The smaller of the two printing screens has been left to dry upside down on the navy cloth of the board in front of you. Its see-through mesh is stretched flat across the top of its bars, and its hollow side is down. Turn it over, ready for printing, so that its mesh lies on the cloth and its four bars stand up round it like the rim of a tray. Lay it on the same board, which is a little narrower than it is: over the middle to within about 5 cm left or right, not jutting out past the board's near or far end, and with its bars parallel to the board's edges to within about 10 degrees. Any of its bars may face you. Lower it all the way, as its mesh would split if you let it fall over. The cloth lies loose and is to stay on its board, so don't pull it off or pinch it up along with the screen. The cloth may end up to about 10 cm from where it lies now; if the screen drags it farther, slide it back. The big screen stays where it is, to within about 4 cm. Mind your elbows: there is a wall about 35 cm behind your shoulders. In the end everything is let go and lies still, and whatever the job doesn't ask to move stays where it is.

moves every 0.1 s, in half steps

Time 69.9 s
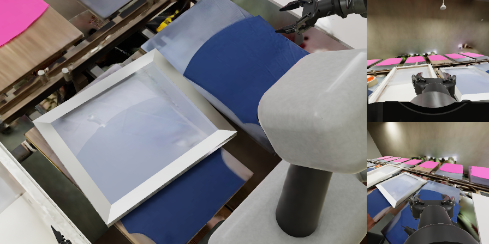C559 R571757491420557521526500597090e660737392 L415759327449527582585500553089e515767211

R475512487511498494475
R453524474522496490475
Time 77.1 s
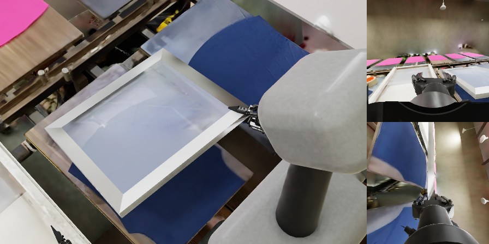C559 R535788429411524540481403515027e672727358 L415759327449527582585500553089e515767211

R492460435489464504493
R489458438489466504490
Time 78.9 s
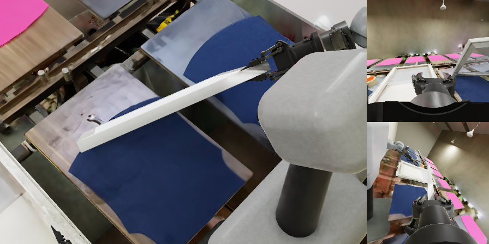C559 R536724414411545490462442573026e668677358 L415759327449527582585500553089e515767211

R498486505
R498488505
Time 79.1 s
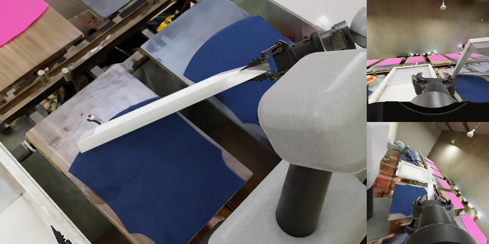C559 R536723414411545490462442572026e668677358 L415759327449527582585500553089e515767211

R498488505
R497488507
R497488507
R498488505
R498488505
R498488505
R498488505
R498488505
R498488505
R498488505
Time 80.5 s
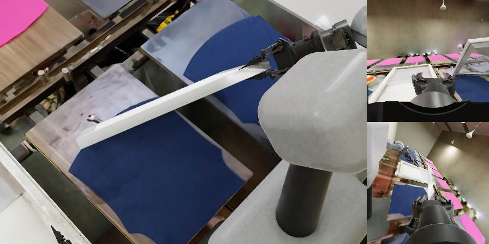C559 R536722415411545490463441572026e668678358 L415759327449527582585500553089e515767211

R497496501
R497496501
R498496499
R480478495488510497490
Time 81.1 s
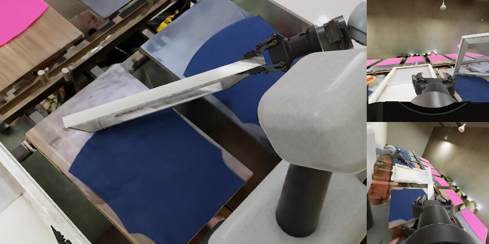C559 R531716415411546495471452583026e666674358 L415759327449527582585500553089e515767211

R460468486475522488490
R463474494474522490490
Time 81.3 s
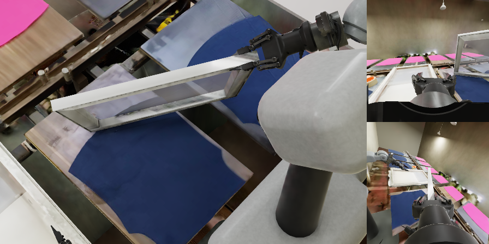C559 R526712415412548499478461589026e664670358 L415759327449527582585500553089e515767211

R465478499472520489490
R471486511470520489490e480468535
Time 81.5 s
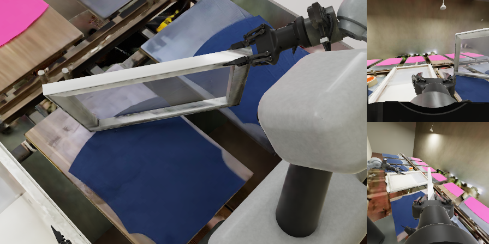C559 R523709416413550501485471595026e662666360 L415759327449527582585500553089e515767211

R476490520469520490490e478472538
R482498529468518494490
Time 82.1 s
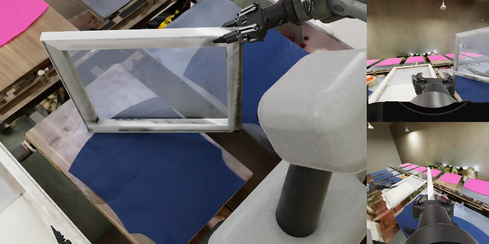C559 R519706430415552505508505600026e656659370 L415759327449527582585500553089e515767211

R514524550463520503490e474470514
R523532550463520503490e475470506
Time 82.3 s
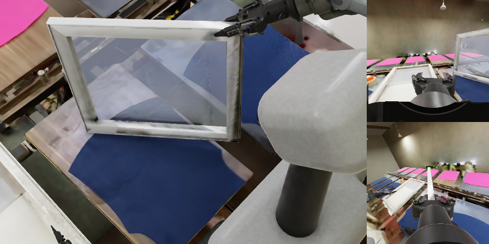C559 R520708436414551505516518597026e654657372 L415759327449527582585500553089e515767211

R532536550465520504490
R538542548466518507490
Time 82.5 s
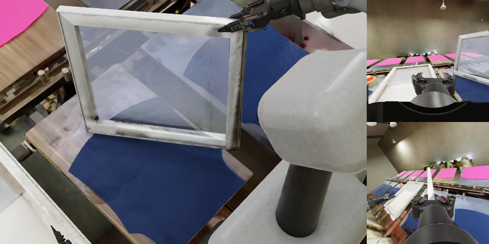C559 R524711441413550505523529593026e653656373 L415759327449527582585500553089e515767211

R538548546468516507490
R528536530476510504490e485486513
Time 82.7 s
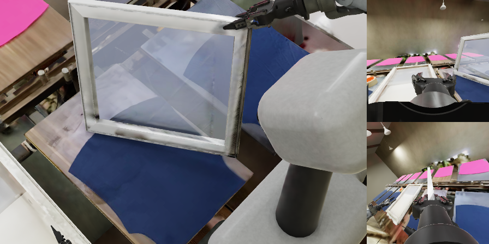C559 R527714446412548506527539588026e653656375 L415759327449527582585500553089e515767211

R522540530476510504490e480484520
R522552534473512507490
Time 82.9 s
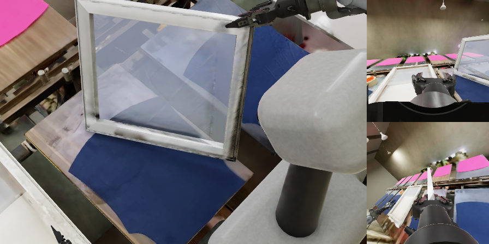C559 R529718450411546506530546584026e651655377 L415759327449527582585500553089e515767211

R518548528475508506490
R503552523475506506490
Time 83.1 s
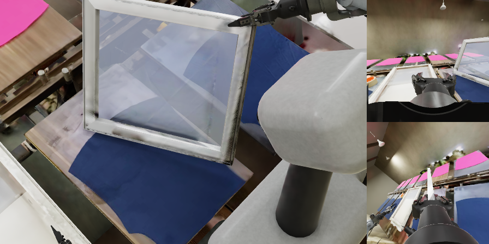C559 R531722454410544506532553579026e651657381 L415759327449527582585500553089e515767211

R491562524473506507490e485518561
R489564519473504507490e483518561
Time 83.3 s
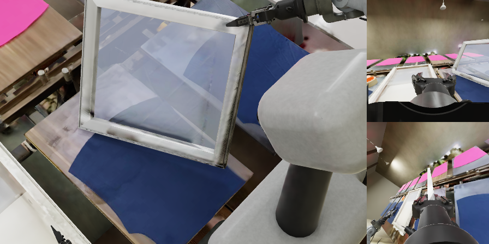C559 R530727458409542506533560573026e650659387 L415759327449527582585500553089e515767211

R482566511473504507490
R474572508472504509490
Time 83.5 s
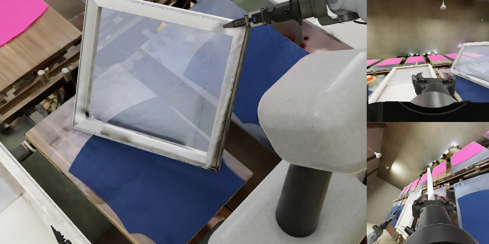C559 R528732461408540505533567567026e649662392 L415759327449527582585500553089e515767211

R471576506472502509490
R467576496472502509490
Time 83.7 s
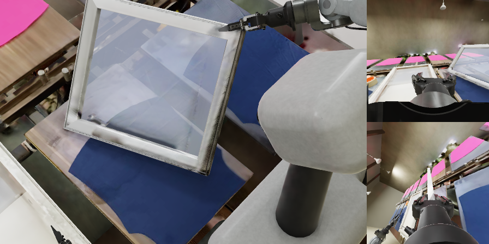C559 R525739464407537505532573560026e648667399 L415759327449527582585500553089e515767211

R463574485474504510490
R461574480474504510490
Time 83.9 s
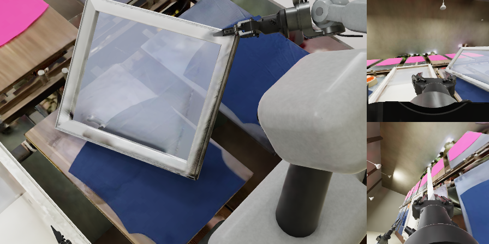C559 R522746464406534505532579553026e648672404 L415759327449527582585500553089e515767211

R475552478480500506490
R478550466481502507504
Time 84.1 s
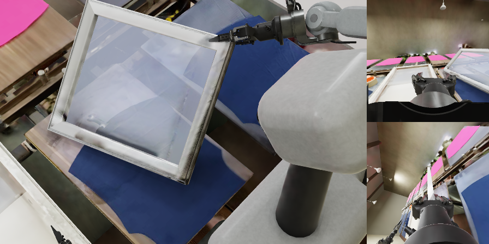C559 R520751464406533505531583547026e648676407 L415759327449527582585500553089e515767211

R476556456481506509500
R471568443478508510500
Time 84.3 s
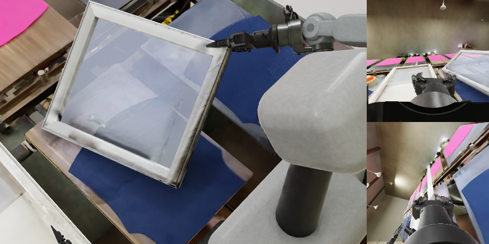C559 R518756462405530508531586541026e647679409 L415759327449527582585500553089e515767211

R479548451484502506500
R500536438489506506500
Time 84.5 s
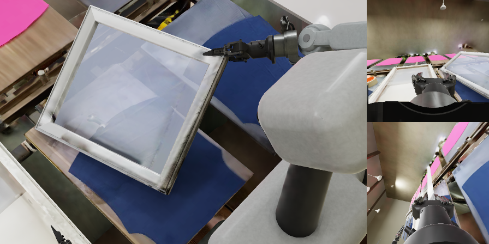C559 R516761459405528510530588537026e647681410 L415759327449527582585500553089e515767211

R514534430491514509500
R522540413488516508500e508490486
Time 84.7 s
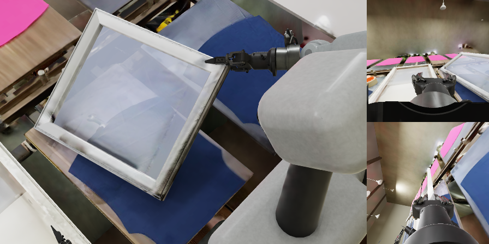C559 R518764454405526516530590532026e648680409 L415759327449527582585500553089e515767211

R514526436491508505500e509500489
R511516437495508506500
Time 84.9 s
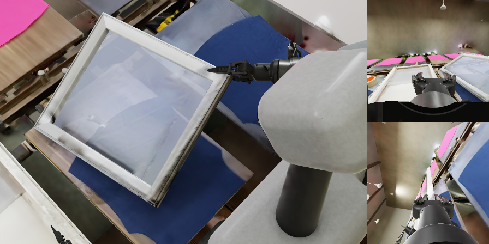C559 R520767449405525521530591529026e648680408 L415759327449527582585500553089e515767211

R514516425496514509500
R517522409492518507500
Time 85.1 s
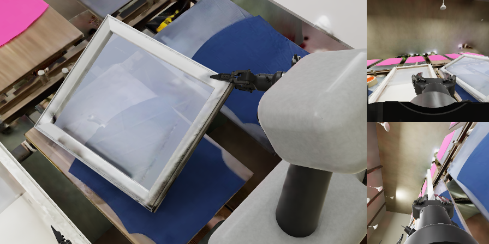C559 R522769444407522528530591527026e648680408 L415759327449527582585500553089e515767211

R510516430493510506500
R509526436492508507500e504532511
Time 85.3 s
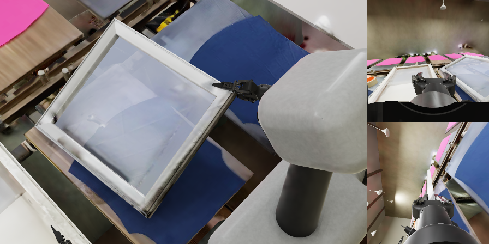C559 R524771439408522532530592525026e648681409 L415759327449527582585500553089e515767211

R513540433491510509500e503554521
R511546424488512512500
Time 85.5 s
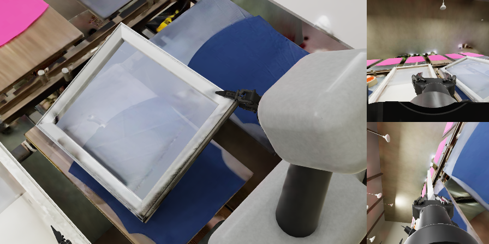C559 R526775434409520537529593521026e648686411 L415759327449527582585500553089e515767211

R505530441491506509500
R504540449488502508500
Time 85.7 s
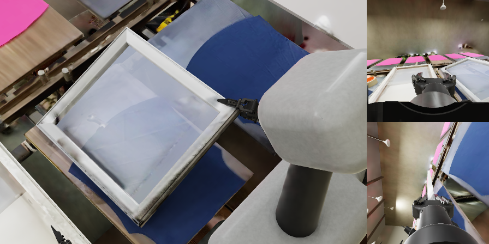C559 R527779431410518540528594518026e648692413 L415759327449527582585500553089e515767211

R506554452486504507500
R510566450482504505500
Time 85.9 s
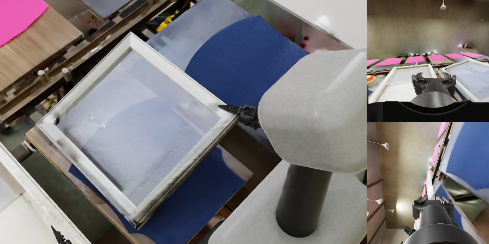C559 R528785428411518542526595514027e647697416 L415759327449527582585500553089e515767211

R505548456485502504490
R504550462485500504490
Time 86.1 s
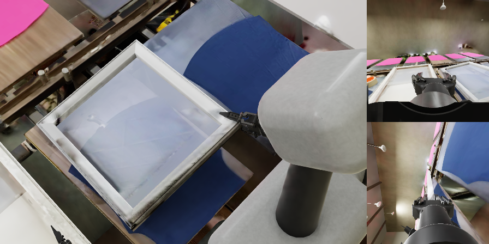C559 R529789426412519543526596509028e646702417 L415759327449527582585500553089e515767211

R504560467485502504490
R509574467481502502490
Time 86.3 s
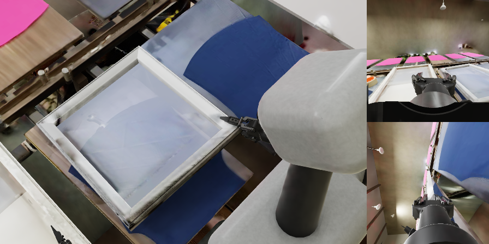C559 R530796425413521544525597504029e645708419 L415759327449527582585500553089e515767211

R504550467486500502490
R501542470488498503490
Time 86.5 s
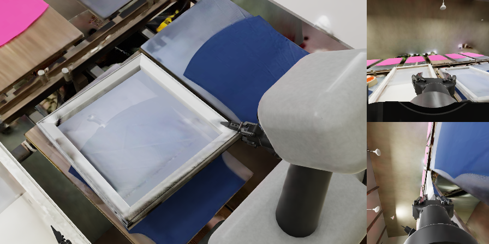C559 R530800424413522544525597501030e644712419 L415759327449527582585500553089e515767211

R502544472487498505490
R504538476489498504490
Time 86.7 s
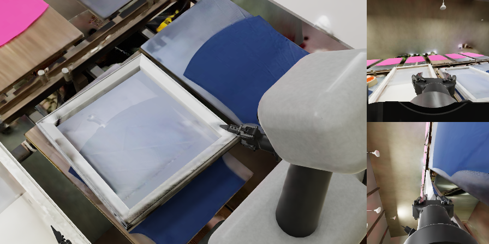C559 R530804423413521544523597499031e643715420 L415759327449527582585500553089e515767211

R505536478490498502490
R505536478488500501490
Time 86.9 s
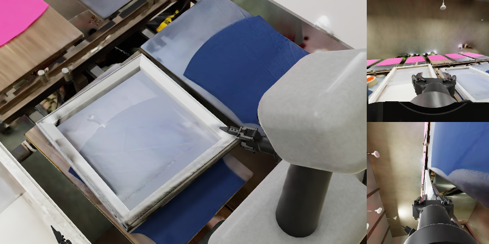C559 R530806423412521543522598497032e643718420 L415759327449527582585500553089e515767211

R505534480490500502490
R505524480493498501487
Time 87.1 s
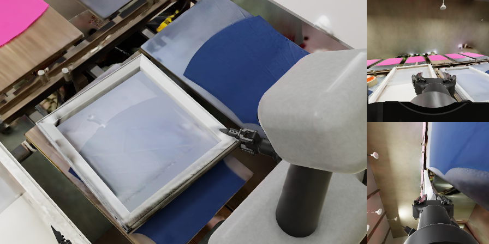C559 R530809423412521543521598496034e642720420 L415759327449527582585500553089e515767211

R505522480493498501487
R505522480491498500486
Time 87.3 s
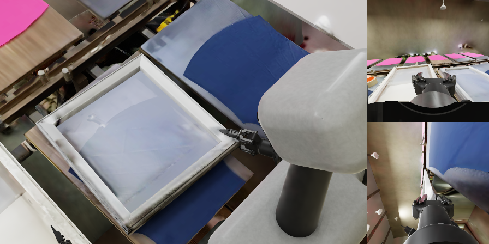C559 R530810423412521543521598495034e642721420 L415759327449527582585500553089e515767211

R505524480491500500490
R506524481491500500490
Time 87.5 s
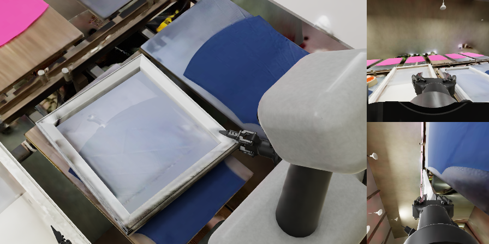C559 R530811422412521543520598494035e642722420 L415759327449527582585500553089e515767211

R506524481493498501490
R508522482493498501490
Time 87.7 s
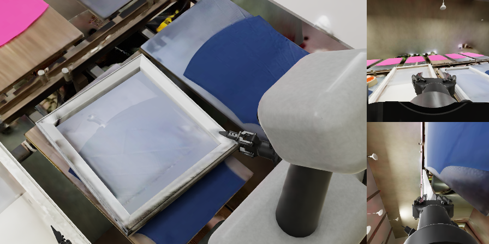C559 R530812422412520543519598493035e641723420 L415759327449527582585500553089e515767211

R508518482494498499490
R508514482494500499490
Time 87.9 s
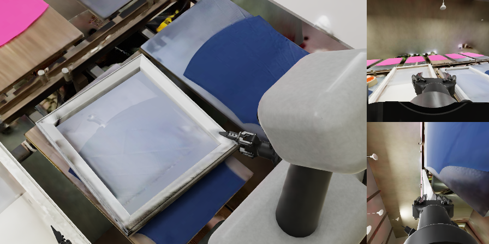C559 R530813422412520543519598493036e641724420 L415759327449527582585500553089e515767211

R508512482495500498490
R508512482495498498490
